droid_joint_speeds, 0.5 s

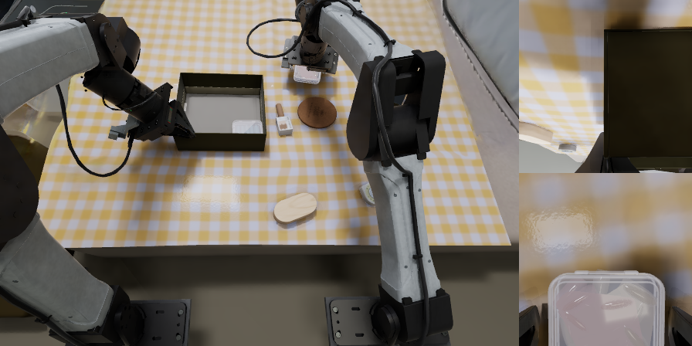R joints 11 151 137 -52 10 20, 594 -138 19, 42 -9 -90, -19 -98 1, 85. L joints -1 111 82 -64 32 -92, 347 138 84, -4 -53 -84, 100 2 -6, 2. Camera 48 0 551, 41 -1 -91, -2 -100 0

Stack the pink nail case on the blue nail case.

[0.00, 0.00, -0.01, 0.00, 0.00, 0.00, 0.13, 0.00, 0.00, 0.00, 0.00, 0.00, 0.00, 1.00]
